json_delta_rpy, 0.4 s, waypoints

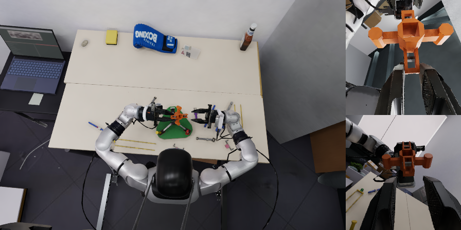R 260 -68 311, -11 97 22, 81 -4 59, 29. L 241 25 342, -15 -96 22, 79 1 61, 15. Camera -13 14 1079, 33 1 -94, 6 -100 1

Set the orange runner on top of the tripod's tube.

{"right": {"position": {"x": -4.2, "y": 31.6, "z": 6.2}, "rotation": {"roll": -0.2, "pitch": -0.4, "yaw": 0.5}, "grip": 0.37}, "left": {"position": {"x": 0.8, "y": 0.1, "z": 0.2}, "rotation": {"roll": -0.1, "pitch": -0.1, "yaw": 0.1}, "grip": 0.00}}
